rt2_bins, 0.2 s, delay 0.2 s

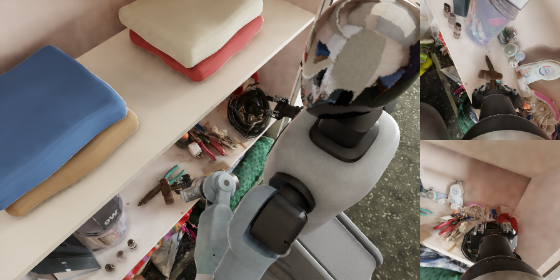R 351 -317 170, 97 8 -25, 16 -92 35, 42. L 384 157 61, 64 9 -76, 72 -42 56, 24. Camera -46 445 1124, 37 -42 -83, -75 -66 0

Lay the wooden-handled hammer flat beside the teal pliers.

0 128 128 128 128 128 128 152 124 152 119 127 127 149 255
